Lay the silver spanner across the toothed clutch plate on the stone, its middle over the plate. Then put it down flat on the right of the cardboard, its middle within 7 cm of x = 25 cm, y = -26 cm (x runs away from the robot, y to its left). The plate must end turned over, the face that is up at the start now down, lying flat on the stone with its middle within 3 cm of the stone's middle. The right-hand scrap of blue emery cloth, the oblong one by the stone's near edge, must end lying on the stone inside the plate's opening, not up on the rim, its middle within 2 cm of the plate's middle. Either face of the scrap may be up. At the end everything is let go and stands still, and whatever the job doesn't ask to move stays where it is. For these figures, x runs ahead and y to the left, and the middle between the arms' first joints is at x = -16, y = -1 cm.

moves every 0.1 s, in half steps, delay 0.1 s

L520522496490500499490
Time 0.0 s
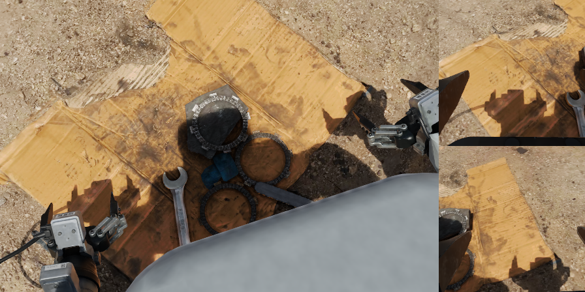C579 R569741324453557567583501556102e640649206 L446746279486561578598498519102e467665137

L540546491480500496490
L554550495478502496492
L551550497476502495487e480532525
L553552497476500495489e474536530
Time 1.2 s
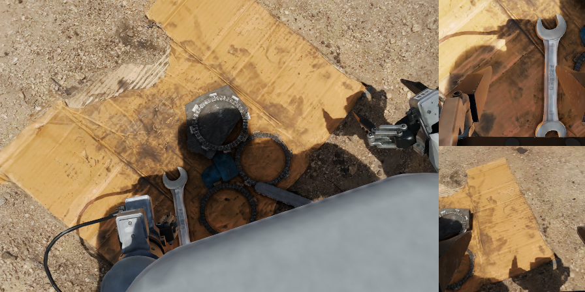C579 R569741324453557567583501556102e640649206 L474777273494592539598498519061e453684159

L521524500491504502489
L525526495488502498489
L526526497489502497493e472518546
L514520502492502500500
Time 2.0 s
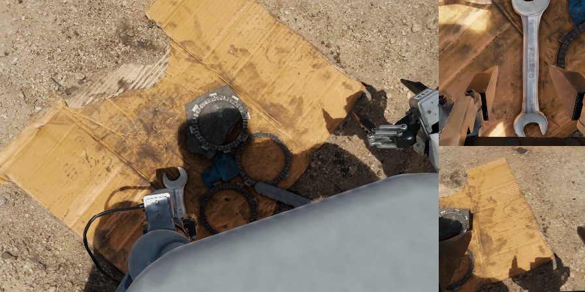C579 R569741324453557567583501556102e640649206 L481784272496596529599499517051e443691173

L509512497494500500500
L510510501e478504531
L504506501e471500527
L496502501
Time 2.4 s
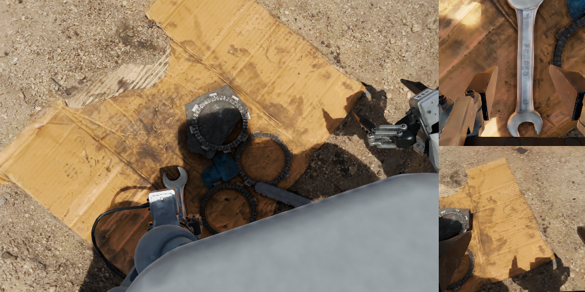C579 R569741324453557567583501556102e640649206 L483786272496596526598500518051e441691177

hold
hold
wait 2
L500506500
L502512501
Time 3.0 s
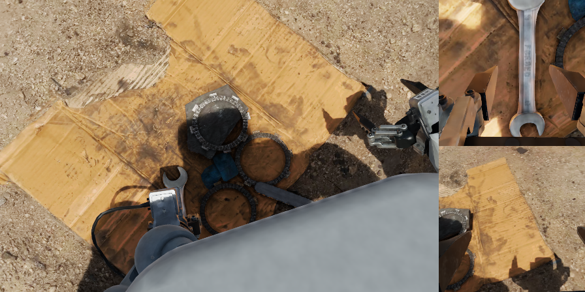C579 R569741324453557567583501556102e640649206 L483786272495596526599500517051e438691179

L501514502e471498529
L505512504e464498537
L498512506
L504512501
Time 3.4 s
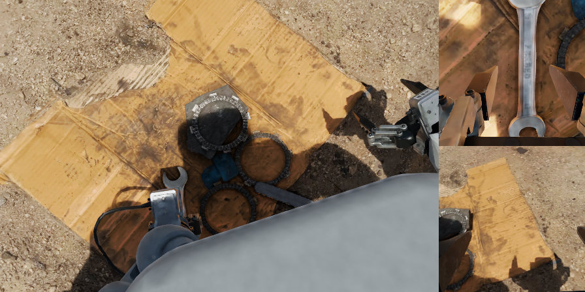C579 R569741324453557567583501556102e640649206 L483789272495596526598500517051e434691183

L504514501e477498529
L505514504e470498537
L496510505
L499512502498502499495
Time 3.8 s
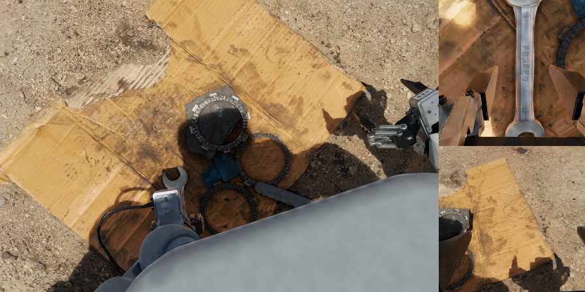C579 R569741324453557567583501556102e640649206 L484791273495596526598500517051e431691188

L504514501498502499495
L503512503e484498526
L508512502e481498530
L499512504
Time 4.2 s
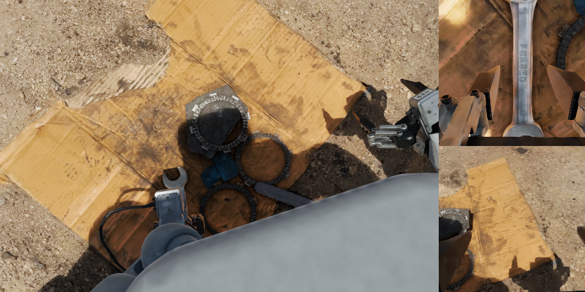C579 R569741324453557567583501556102e640649206 L485794273496597525599500517046e430691191

L500512500
L502514501
L503514503e492500521
L503512503e489498522
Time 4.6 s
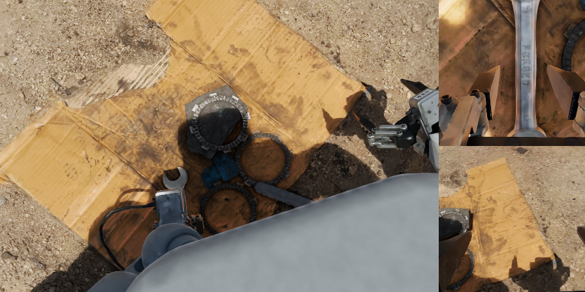C579 R569741324453557567583501556102e640649206 L485796273496597525599500517046e429691193

L499510502
L500512500
L500510500
L503508503
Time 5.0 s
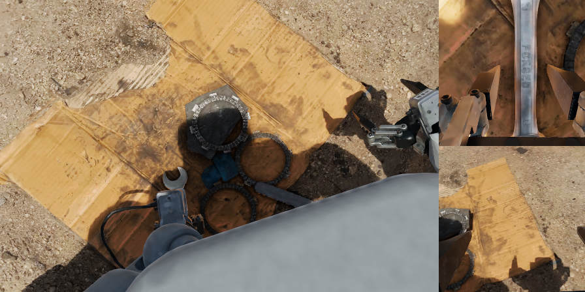C579 R569741324453557567583501556102e640649206 L484798273495597525599500516046e428691195

L503506503e493498515
L500500500
L500500500
hold
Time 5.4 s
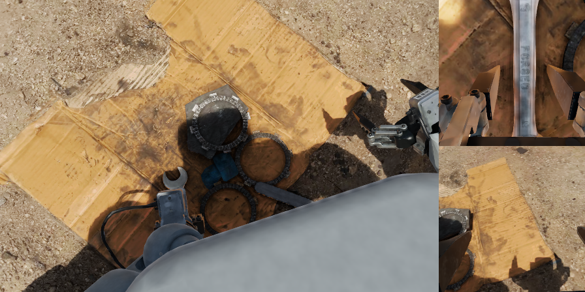C579 R569741324453557567583501556102e640649206 L485798273496597525599500516046e428691195

hold
hold
L498500501500500500460
L500500500500500500460
L500500500500500500465
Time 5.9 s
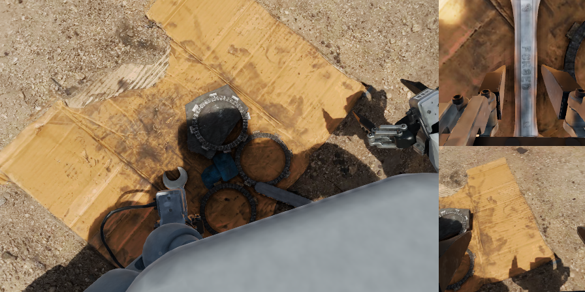C579 R569741324453557567583501556102e640649206 L485798273496597525599500516023e428691195

L500500500500500500478
L500500500500500500478
L500500500500500500478
L502456507502498501490
L504412514504496501490
L522414544506494500490
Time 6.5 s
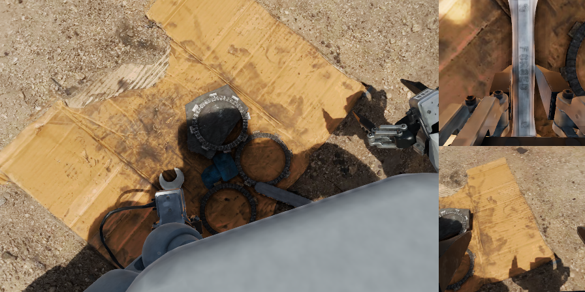C579 R569741324453557567583501556102e640649206 L483794273494597525598502517023e428691195

L533444564507494498490
L532464566507494498490e519518547
L526480568506494500490e519516556
L526492573506496502490
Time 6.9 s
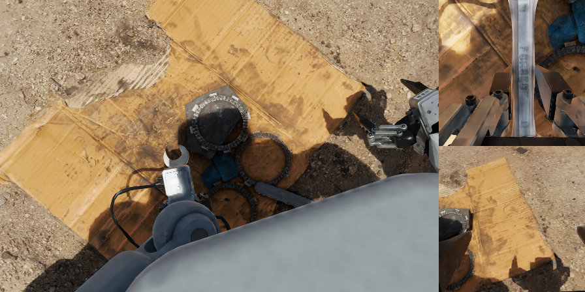C579 R569741324453557567583501556102e640649206 L488784283493596528598501522023e431693200

L532498574
L529500571504496501490
L526498574504494501490
L526498574504494501490e530508567
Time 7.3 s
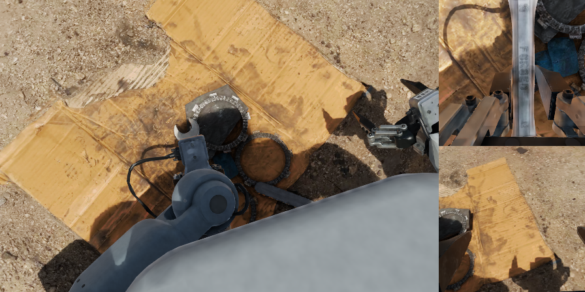C579 R569741324453557567583501556102e640649206 L494783299491595530597501525023e438697212

L525498576504494499490e525504570
L525498576506496502490
L528498573506496502490
L528510567504496501490
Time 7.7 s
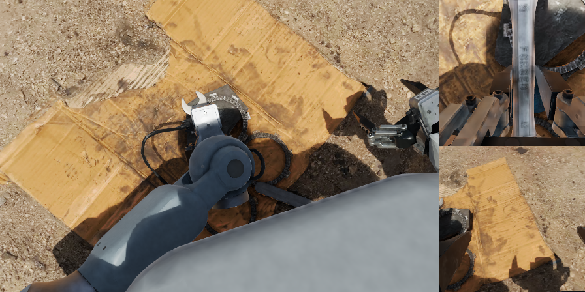C579 R569741324453557567583501556102e640649206 L499783313490594532596501528023e445698224

L521520556504494501490e525494557
L514522544e516492551
L510518536504498501490
L509510526
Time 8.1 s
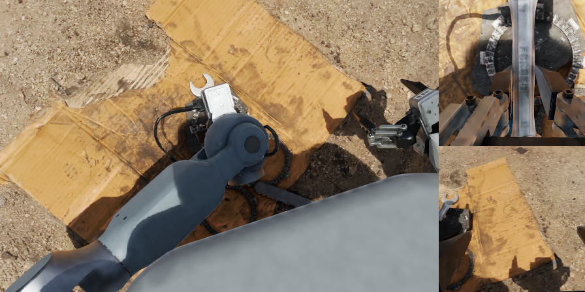C579 R569741324453557567583501556102e640649206 L502787321488593534595501531023e449697232

L507514512
L506516508
L507516506e498494520
L505512506e496492522
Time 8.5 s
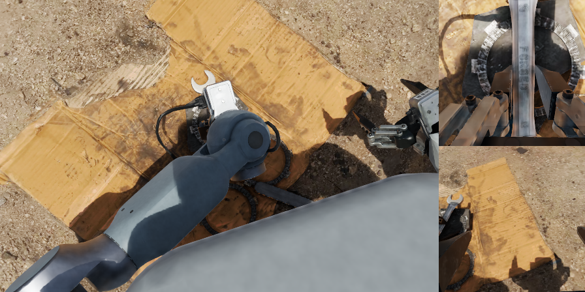C579 R569741324453557567583501556102e640649206 L503790323488593534595500532023e451697234

L502510509
L501512504
L505514504
L509506505
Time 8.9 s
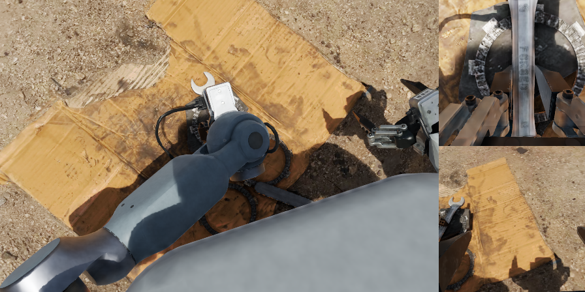C579 R569741324453557567583501556102e640649206 L502793324488593534595501532023e450696236

L507502504e498494514
L506502502e496494513
L506502502
L506502502
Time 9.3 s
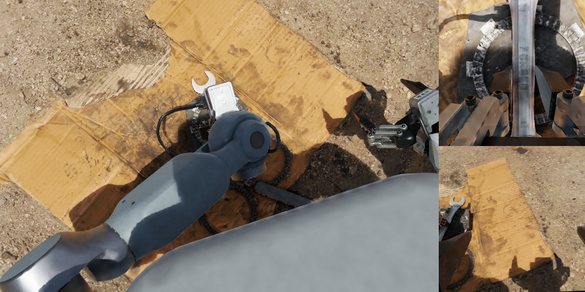C579 R569741324453557567583501556102e640649206 L503793324487593534595501532023e450696238

L506502502
L506502502
L506502502
L506502502
L506502502501500498526
L506502502501500498526
L504500501500500500523
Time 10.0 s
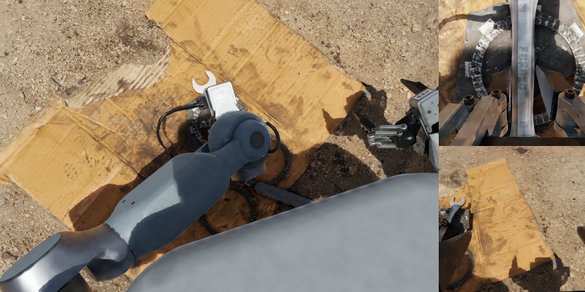C579 R569741324453557567583501556102e640649206 L503793324488593534595501532033e450696238

L504500501500500500507
L504500501
hold
hold
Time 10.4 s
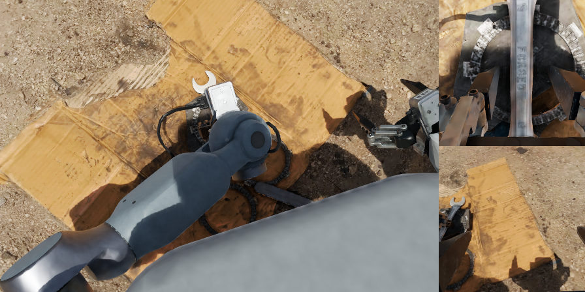C579 R569741324453557567583501556102e640650206 L503794324488593534595501532048e450695238

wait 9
R475516499495502496492 L495470496502500501508
R450532500491506495492 L490442493502500501508
R427532499490506497493 L488428490502502499506
R427532499489506497490 L470444481506506500508
R429532502489506497492 L452462467508508500507
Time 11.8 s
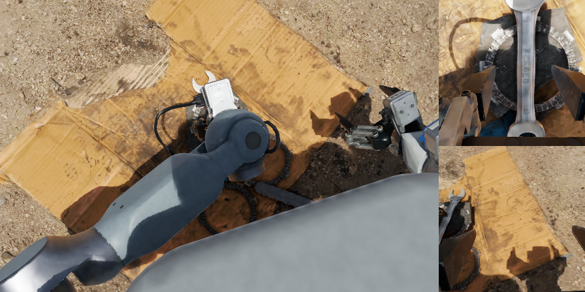C579 R559749324460565564585501552092e636659208 L500782323488592537595500530057e443694234

R428530504490506497494 L440474457508510502505
R453518503494504498500 L469482472504508499500
R454518501494504498491 L471480472504506499507
R448530501491506495492 L458476467506508500507
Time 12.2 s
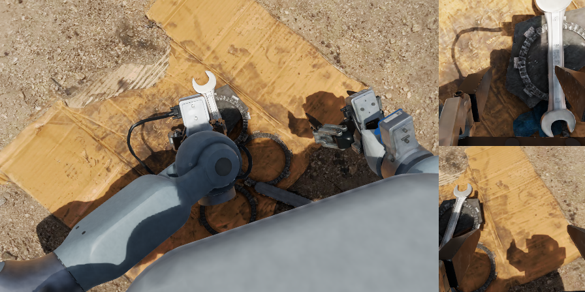C579 R550753324463569562587502549086e630668211 L492778317489591541597500526062e432692227

R431536500489506497494 L440476457508508502505
R455520503494504498500 L466482473504506501500
R456522501494504498491e476534526 L471482472504506499507
R450534500491506495491e465544533 L456476466508508500507e451472446
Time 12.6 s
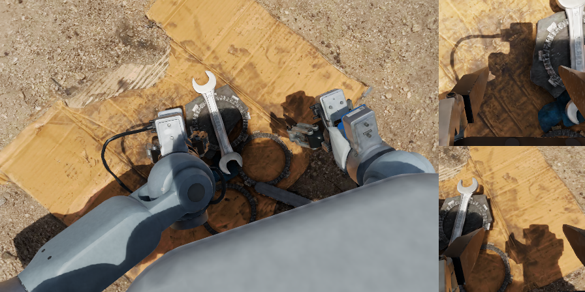C579 R541759324468574559589502545079e621678213 L483774311491589545598499522069e422688220

R430538498489506495494 L434476455508508502506e438462434
R454522501492504498500 L467484469504506501500
R454520501492504498492e468530530 L466480475504506501507
R450532500489506495492e459536538 L455476468506508500507
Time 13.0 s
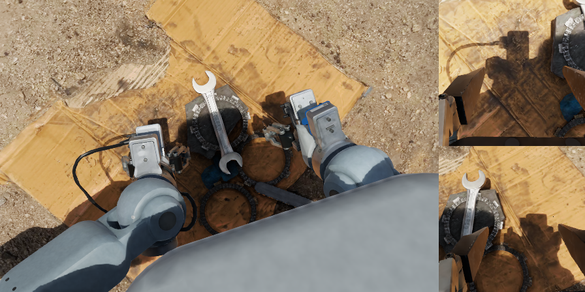C579 R531765323473579556591502542071e613686218 L474771305493587550599499517076e413682211

R429536500489504495494 L435474458508508502505
R456524501494502498500 L465484471504506501500
R458524500492504498491 L469482472504506501507
R451534498489506495491e457528546 L458476467506508500507
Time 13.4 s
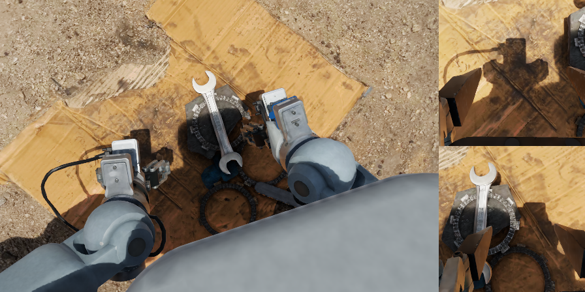C579 R522772323478583551593501538062e603693224 L465766299495584554599499511083e403671202

R429536500489508497494e445532557 L437476454508508502505
R459522504495502494500 L463484470504506501500e476460462
R456524499493502496492 L467486469504506501507e480458463
R451534498489506495492e448520541 L455476468508508500507
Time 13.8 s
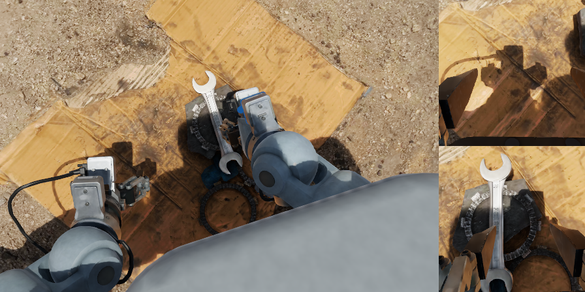C579 R512777323482587547594501534056e595698231 L457763293497582558600499507089e397662196

R435534499489506497494e440520547 L439478459505508504505
R457522504495502496500 L462486472
R480510503 L473486477504504501507
R498504499e514498531 L473486479504504499507
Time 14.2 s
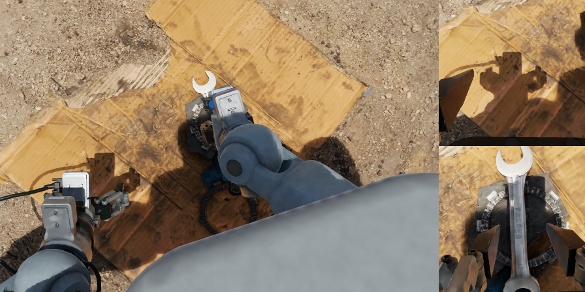C579 R503782323485590542595501532049e587701237 L448759288499579561600500502095e392651190

Re524496538 L468490474502504501506
R503498505 L479490481
L484492485501504502500
Re517496534 L487494488
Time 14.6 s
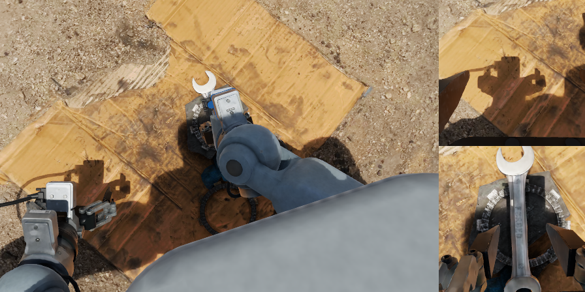C579 R503782323486590542595500532049e589700242 L443757285500578563600500500101e389644188

Re526494547 L487494488
R503498505 L489494488502502501500
L488494490
R499502496e520492544 L485496487
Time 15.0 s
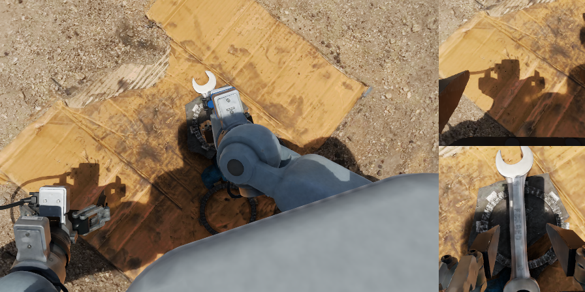C579 R503782323486589542595500532049e592699246 L441756283501577564600500498101e388641187

Re525488556 L490498491
R507500506 L495500494
hold
R503504497
